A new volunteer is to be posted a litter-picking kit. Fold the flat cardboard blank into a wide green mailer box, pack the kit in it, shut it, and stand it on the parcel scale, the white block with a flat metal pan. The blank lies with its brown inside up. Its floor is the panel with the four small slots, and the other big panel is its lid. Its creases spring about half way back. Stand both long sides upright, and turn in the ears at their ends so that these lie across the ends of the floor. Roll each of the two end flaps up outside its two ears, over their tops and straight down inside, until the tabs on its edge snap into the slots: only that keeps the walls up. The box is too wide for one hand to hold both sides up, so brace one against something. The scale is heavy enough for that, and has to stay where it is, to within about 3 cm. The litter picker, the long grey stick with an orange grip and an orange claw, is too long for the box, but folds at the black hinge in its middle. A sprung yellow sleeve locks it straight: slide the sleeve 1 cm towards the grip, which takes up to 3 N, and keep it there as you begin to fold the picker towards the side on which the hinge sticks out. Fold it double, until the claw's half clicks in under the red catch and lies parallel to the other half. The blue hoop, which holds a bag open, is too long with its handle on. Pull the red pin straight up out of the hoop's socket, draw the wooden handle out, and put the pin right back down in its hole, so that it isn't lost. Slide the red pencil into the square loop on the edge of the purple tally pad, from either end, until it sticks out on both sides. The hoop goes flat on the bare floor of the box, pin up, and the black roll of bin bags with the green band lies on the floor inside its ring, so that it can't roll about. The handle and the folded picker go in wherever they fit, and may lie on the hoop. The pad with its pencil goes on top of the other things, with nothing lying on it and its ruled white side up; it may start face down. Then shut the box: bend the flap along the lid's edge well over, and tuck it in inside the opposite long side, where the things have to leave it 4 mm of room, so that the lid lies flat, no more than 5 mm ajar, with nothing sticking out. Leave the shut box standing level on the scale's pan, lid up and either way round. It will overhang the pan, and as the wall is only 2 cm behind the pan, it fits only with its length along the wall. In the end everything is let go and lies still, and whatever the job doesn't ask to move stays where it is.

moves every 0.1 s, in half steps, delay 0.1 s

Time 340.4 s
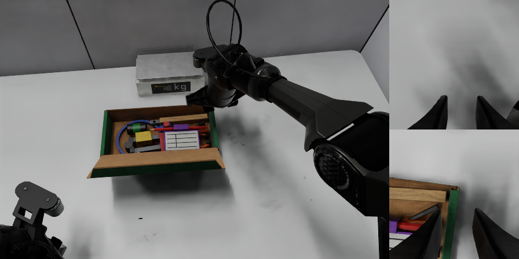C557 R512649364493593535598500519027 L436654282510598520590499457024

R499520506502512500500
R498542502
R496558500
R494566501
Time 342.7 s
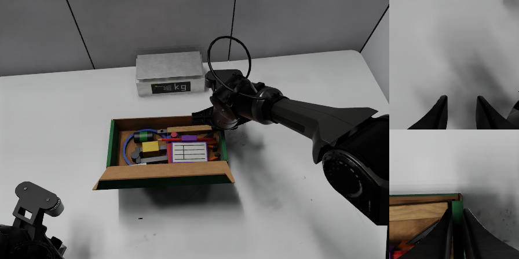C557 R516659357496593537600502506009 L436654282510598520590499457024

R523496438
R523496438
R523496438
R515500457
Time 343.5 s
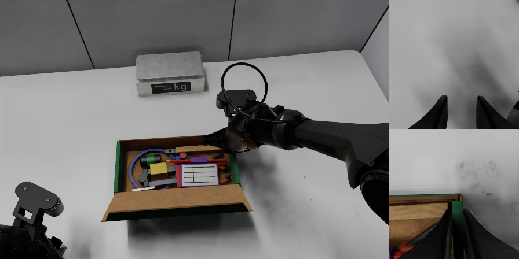C557 R522659343494592538600503508009 L436654282510598520590499457024

R503504490
R503504490
R503504490
R503504492
R503502492
R503502494
R503502494
R500502496
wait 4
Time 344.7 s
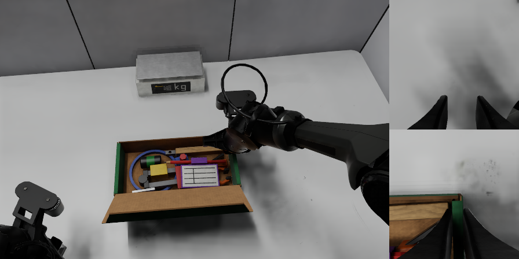C557 R522659342494592538600502509009 L436654282510598520590499457024

hold
hold
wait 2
R500500500498500498520
R500500500498500498520
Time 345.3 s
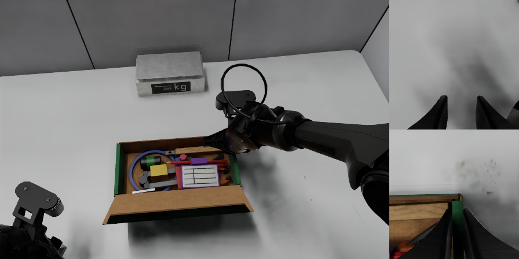C557 R522659342494592538600502509009 L436654282510598520590499457024

R500482498500502500514
R502458502504506504500
R502444502503506506500
R502432504505504507500
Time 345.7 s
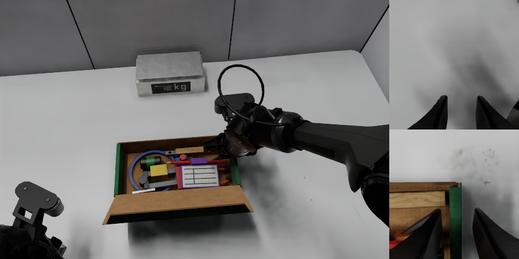C557 R522658339497594535599499511027 L436654282510598520590499457024

R513438506511482509500
R523442509515462512500
R535452510521442514500
R543458515522434517500
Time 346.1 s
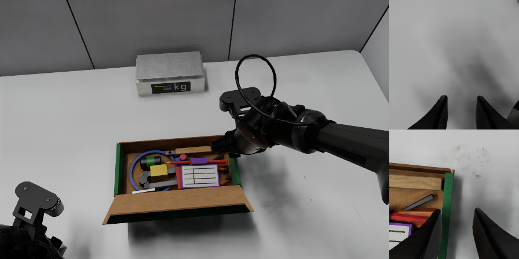C557 R526652336491594534597500526027 L436654282510598520590499457024

R542462517524434517500
R528464519523454515500
R532462520523452513500
R540462517525446513472
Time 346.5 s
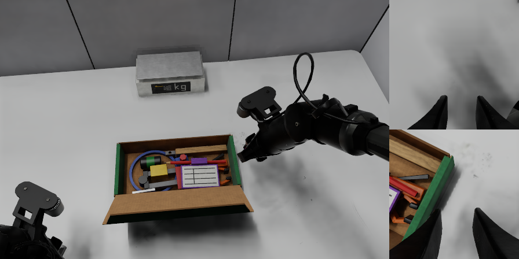C557 R532649335471590532581505558027 L436654282510598520590499457024

R547462511527434513472
R542468488523440513487
R536470470519452510500
R521480434511478505500
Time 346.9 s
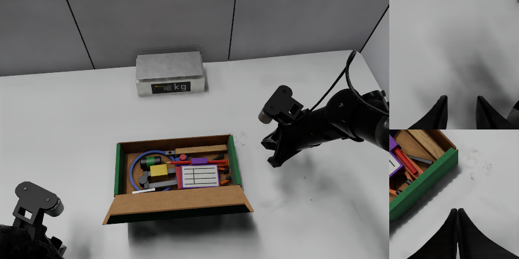C557 R538646334455585527556503583000 L436654282510598520590499457024

R510490407506496501500
R502496392502508498500
R500498389504514498500
R500498393504516496500
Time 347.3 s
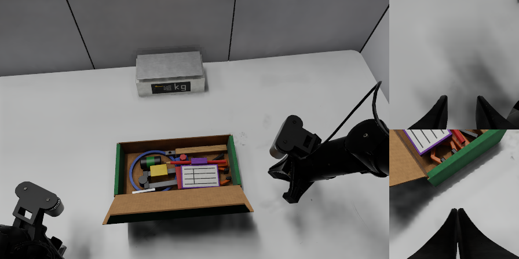C557 R539646315451584523548505587000 L436654282510598520590499457024

R501500396504516496500
R496500405504516496500
R490498412506516497500
R463492452506516499500
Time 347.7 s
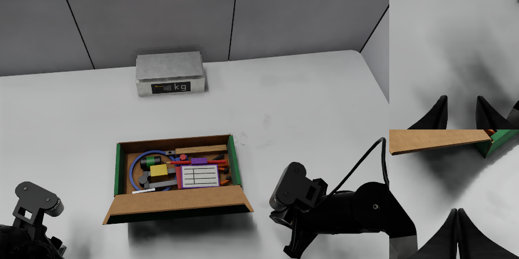C557 R537647293454586522551505586000 L436654282510598520590499457024

R437488487508516503500
R416482511509514507500
R402478517509512511500
R427478520509510511500
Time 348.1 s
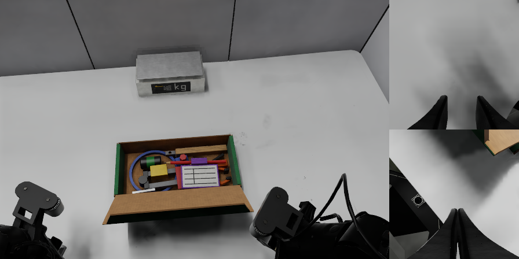C557 R529648285459588524553502585000 L436654282510598520590499457024

R456480519507510511500
R474454535507506511500
R476428550507506511500
R478414568505504509500
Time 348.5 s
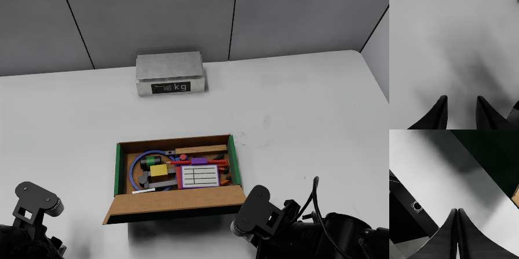C557 R524646287459588526554500584000 L436654282510598520590499457024

R484410577503506508500
R484420589503504508500
R485432597503504506500
R487454603505504507500 L528520523515476496540
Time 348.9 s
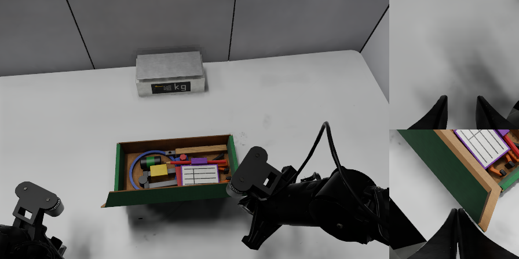C557 R522636297458587527555501584000 L436654282510598520590499457024

R486468607505504507500 L540534539525460495540
R489478579505504507500 L550534544527456489540
R492490574506504505500 L556524536521464490540
R494492552504506504500 L555512526515476492528
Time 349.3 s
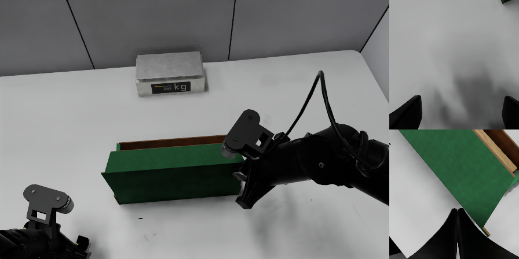C557 R519632311457587526554501584000 L441659287506595531596503474080

R495498566506506505500 L560512521511478493511
R496494554505508507500 L554508520511482493500
R495504564505508507500 L578504523509482493500
R494512574507508507500 L598502521507482495500
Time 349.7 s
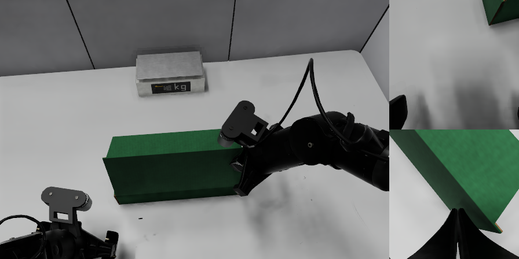C557 R519635317458587524553502585000 L450662290504593538599502485099

R493524582510508505500 L614500521504480496500
R493530582510508505500 L613502518504476500500
R494534574510508505500 L613502516504476500500
R496534570509508507500 L613502514504476500500
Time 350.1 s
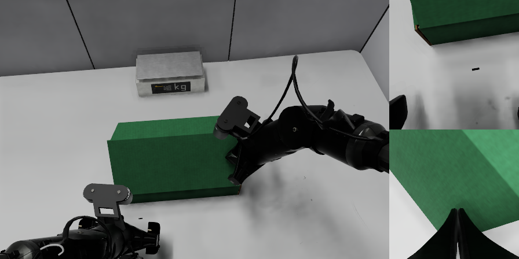C557 R518642324458588523553503585000 L469663293503591540600500494099

R498518554509510507500 L613502512504476500500
R501500542510510505500 L611502512504476500500
R502488534510510505500 L572500506502482500500
R502486532510510503500 L530498501500488502500
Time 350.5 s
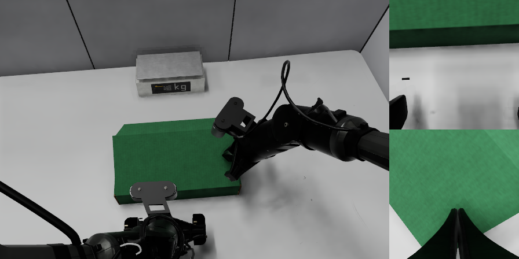C557 R517647328457587523553504585000 L489664296498590543600500505099

R502486532510508503500 L504498498500494502500
R503486530510510503500
R503488527508508503500
R504492517504506502500
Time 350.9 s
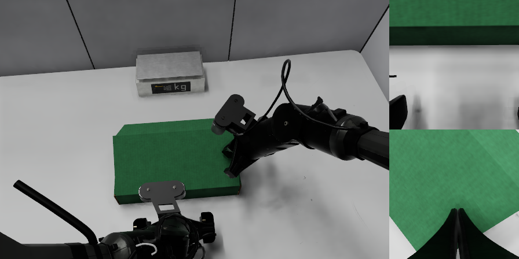C557 R517646330456586526554502584000 L491664296497591542600500508099

R503496508
hold
hold
hold
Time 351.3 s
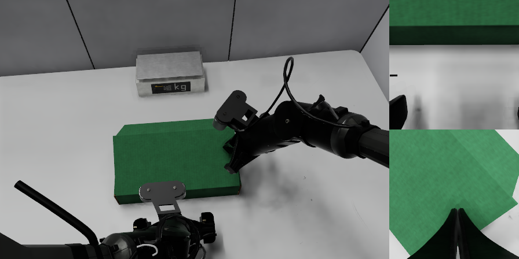C557 R517645332456585528556501583000 L491663296496590543600501508099

R479500508497480494540 L497502528
R462498516496460485540 L496504556504500500500
R448500516492444479540 L495506578
R449504510491436475540 L497506586508502499500
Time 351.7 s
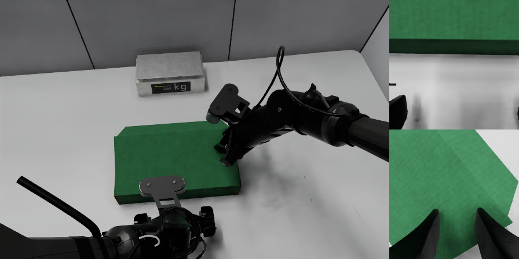C557 R513644336456587524548501588038 L491664301495590543599501510099

R447506506489434473540 L500502558506506499500
R449506504489434473538 L503500530504506498500
R451504505489434473522 L505498513502506498500
R451502503489434473508 L505498509
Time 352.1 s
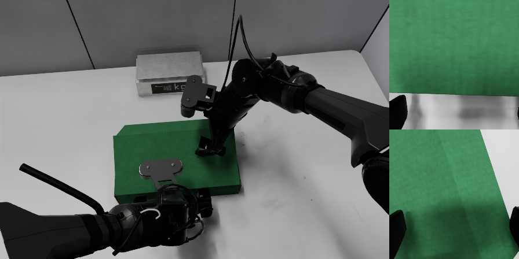C557 R504645341462592506516500599095 L490665309495589545599501511099

R472510495490454481500 L505498509
R492520485489474487500 L505498507
R502526484489488493500 L503498506
R501526488490492495500 L502498504
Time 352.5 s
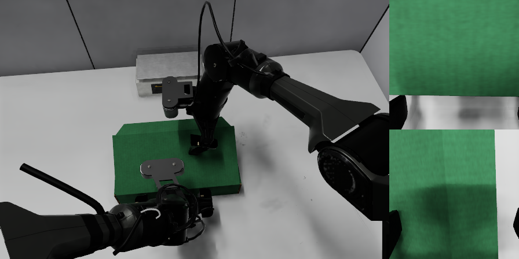C557 R499647342470595495494504600100 L490665309496589545600500509099

R501520488492494497500
R504514486494494497500
R505508474494494497500
R506508462494496497500
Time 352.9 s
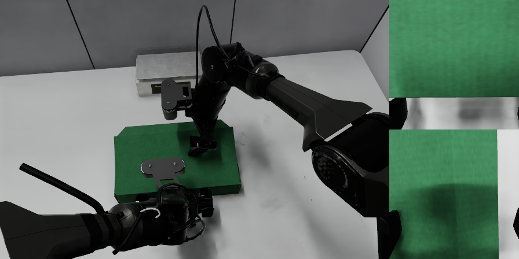C557 R498649342471595493493505600100 L490665309496589545600500508099

R505508452494496497500
R503502450
R499496454
R500500448
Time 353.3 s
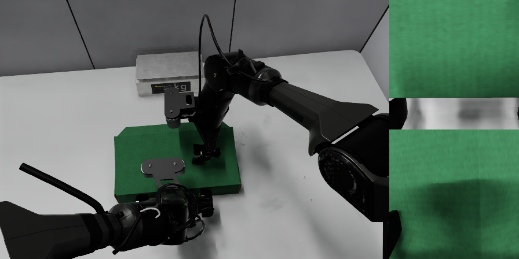C557 R500651338472596493493506600100 L491665309496589545600500507099

R500504442494496499500
R501508434490494497500
R502512428489492495500
R502514426487492494500
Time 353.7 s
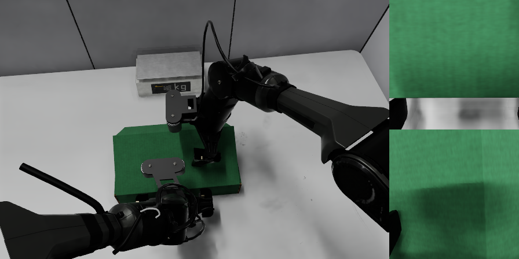C557 R500649336469595498494500600100 L491665309496589545600500507099

R502512428485494494500
R501508434482494496500
R500506448482494496500
R501510456482494496500
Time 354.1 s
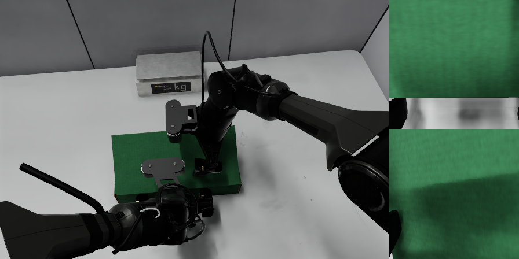C557 R501650332471596496493503600100 L491665309496589545600500507099

R500516462480494496500
R500522466476494495500
R499522476474494495500
R499518488476494497500
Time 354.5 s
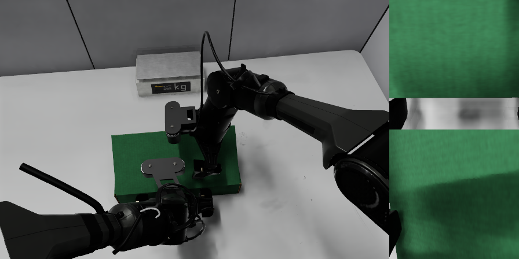C557 R500652330471595492494507600100 L491665309496589545600500508099

R501510492482494498500
R499504492486494498500
R499504490490496499500
R501502490494496499500
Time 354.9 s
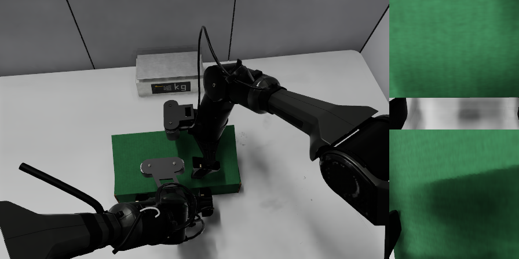C557 R500654331472595484492515599100 L490665310496589545600500508099

R501502488494496499500
R501502488494496499500
R501502488
R501502488
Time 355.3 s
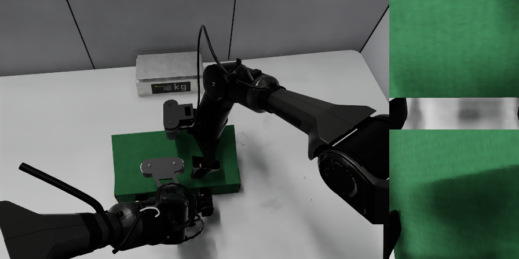C557 R500654331472594483492516598100 L490665310496589545600500508099

R501502488
R501502490
R501502490
R501502490
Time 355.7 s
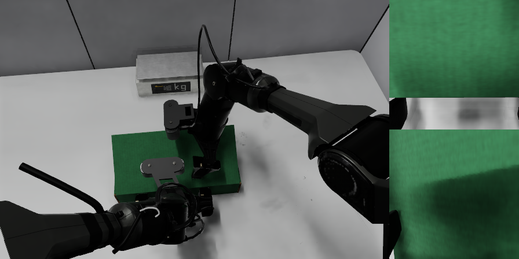C557 R500654331472594482491516598100 L490665310496589545600500508099

R501502492
R503502494
R503502494
R503502494
R502502496
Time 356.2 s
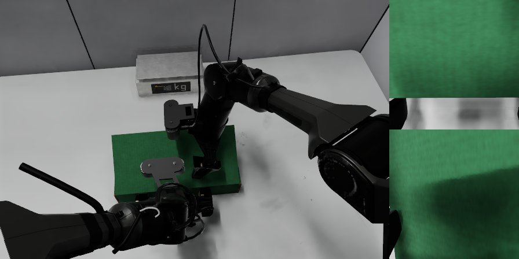C557 R500654331472594482491517598100 L490665310496589545600500508099

R502502496
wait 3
L462488482
R500504498 L423476465
R500504500 L405466465498514502460
R498502504 L410462474496530502460
R498504504 L429460490494556503460
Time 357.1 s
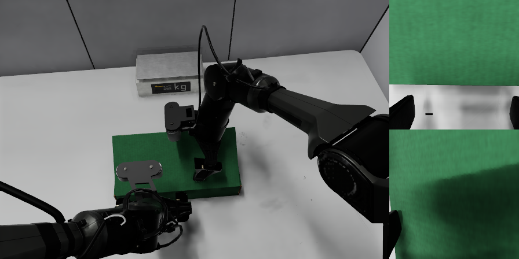C557 R501654329473594479491519598100 L480661306495589546600501508085

R495502506 L460474496494550501460
R495502506 L472478499492554501460
R495502506 L482482500494546499465
R495502508 L478478502492552499480
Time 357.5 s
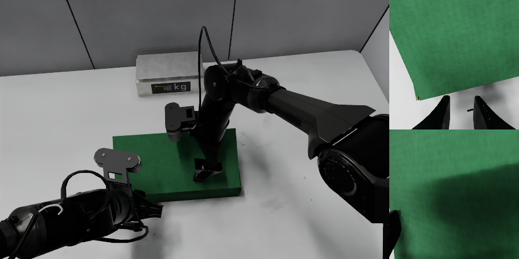C557 R501654329473594479491519598100 L469654306506591542598504479011

R495502506 L481480504494548499500
R495502506 L477474508494556499500
R497502506 L483474510496550498500
R498502504 L485466523498566500500
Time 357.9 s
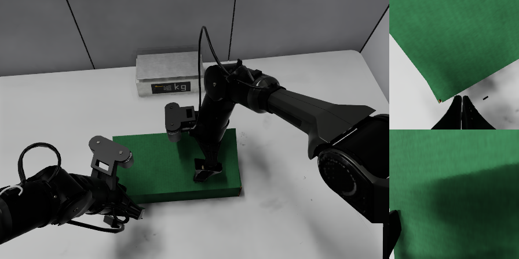C557 R501654329473594479491519598100 L464651307515593533588502453000

R498502504 L486462535500580504500
R498502504 L504464557507594507500
R498502504 L518474570513598511500
R498502504 L530484574515594512500
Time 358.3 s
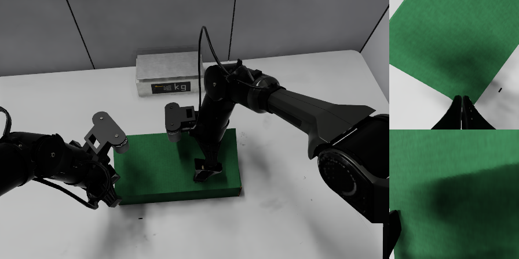C557 R501654329473594479491519598100 L462644315526593525559505419000

R498502504 L532490572515590512500
R498502504 L523496547507560507500
R498502504 L514504522502530504500
L505528513498508500500
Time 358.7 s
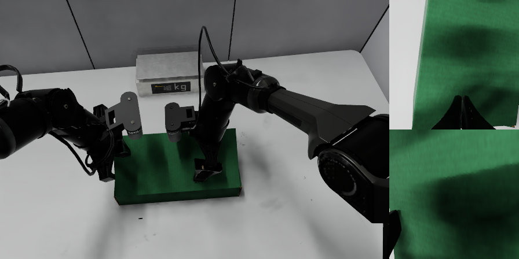C557 R501654329473594479491519598100 L466641326531593519518514403000

L500550514
R498502504 L500564520
R498502504 L497570524
R496500504 L498562520
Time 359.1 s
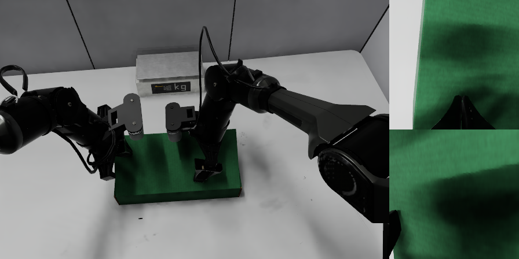C557 R501655329473594478493520598101 L466644327532593518515514402000

R494498503506496501500 L496558516
R493498505508494501500 L494558513498494504500
R493498505508494501500 L494558513498494504500
R493498505508494501500 L495558511498494504500
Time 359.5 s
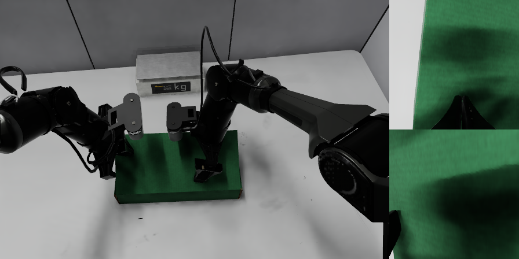C557 R501655329473594478494521598101 L466644328534592518513514402000

R493498505508494501500 L494556513498494504500
R494498503508494501500 L494556513498494504500
R493498505508494501500 L494558513498494504500
R494498501506494501489 L494558513498494504500
R494498499506494501489 L494556513498494504500
R492498499508492501492 L495558511498494504500
R492498501510492503500 L493552507498496504500
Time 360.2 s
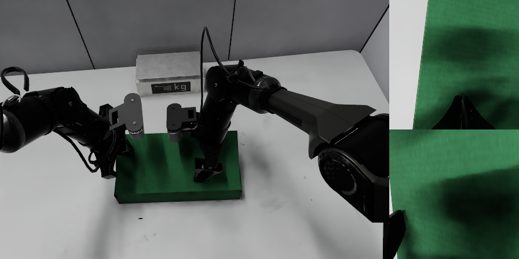C557 R502655328473594477495523597092 L467646329533592519514515402000

R494494503510494503500 L494540501
R496492504508496501500 L494522495
R496492504508494501500 L494520495
R494492503508494501500 L494520495
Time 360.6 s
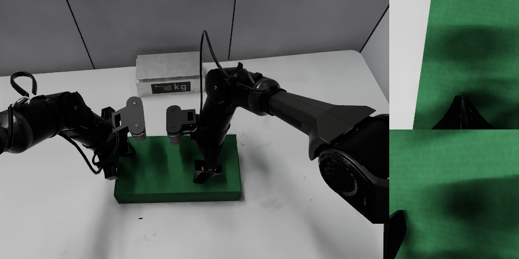C557 R501656328473594478494521598091 L466650330533593519515515402000

R494492503508494501500 L494520495
R494492503508494501500 L494520495
R494492503508494501500 L494520495
R494492503508494501500 L494520495
R495490506508494501509 L494520495
R493490507508494501509 L494520495
R495488508506494501505 L496514496
R497484512506496503500 L496510496
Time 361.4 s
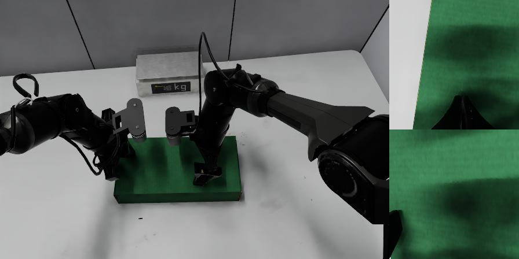C557 R501656327474594478493520598099 L466651330532593519516515402000

R497484512506496503500 L496510496
R495484511506496503500 L496510496
R495484511506496503500 L496510496
R494484513506496503500 L496510496
R494486513506498503500 L496508496
R497486510506498503500 L497508494
R497488506 L499508494
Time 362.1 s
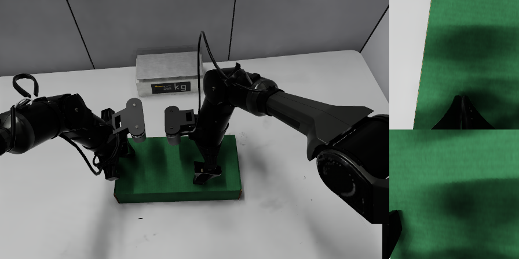C557 R501656328474594479492520598100 L466651330532593519516515402000

R497490506 L499508494
R497490506 L499508494
R498490504 L499508494
R500492502 L499508494
R500496500 L501506494
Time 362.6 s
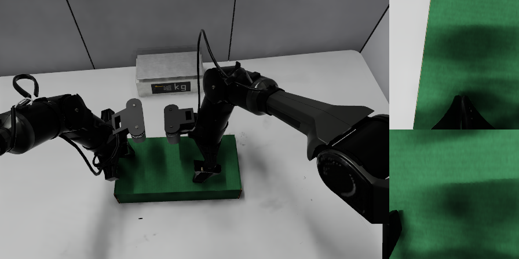C557 R500655329473594480491518598100 L466651330532593519516515402000

R500496498 L501506494
R500496498 L501506494
R499476506506502505500 L501506494
R498456514511502511500 L503504494496504502500
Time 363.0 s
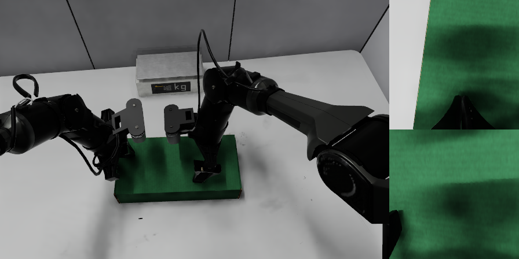C557 R500655329473594480491518598100 L466651330532593519516515402000

R502446516515500514500 L505502494498508502500
R504454515514500516500 L506496497498510502500
R546486501509504507466 L506490501500508500500
R588512490504508500466 L506486503
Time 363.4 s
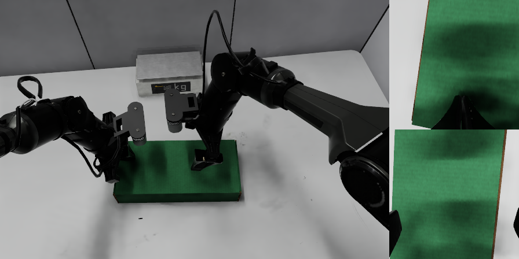C557 R499644331466593489487507599100 L466654330531593517515513402000

R617528479501510494480 L506492501
R625532476501510494500 L506500499
R625532476501508494500 L504506498
R628530474501508494500 L504512496
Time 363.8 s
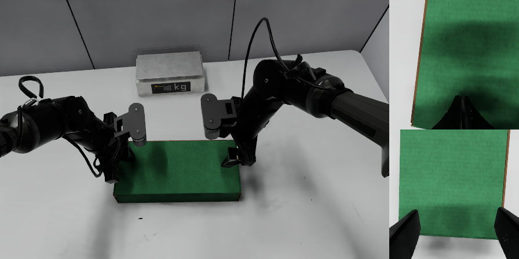C557 R517643329465594495490501599066 L466655330531594516513513402000

R585526481498506496500 L505516494
R542522488496506498500 L503522494
R515520496494506499500 L501522494
R507520493494506499500 L501520494
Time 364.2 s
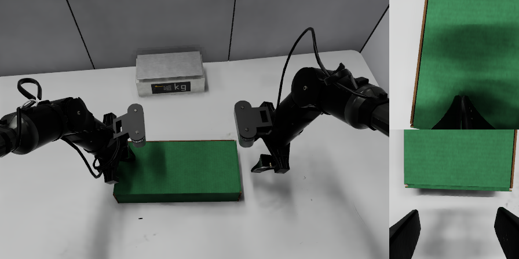C557 R530644327467594499491499600066 L466655330532593517512514402000

R505520492492504499500 L501520494
R505520492492504499500 L501520494
R505518494494504499500 L501520494
R505516494494504499500 L501520494
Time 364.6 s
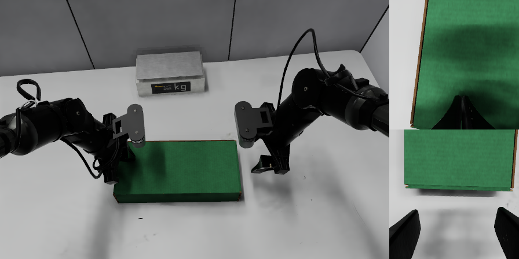C557 R530644326466594498492499600066 L466655330533593517513514402000

R502512496 L501520494
R500508500 L501520494
L501520494
L501520494
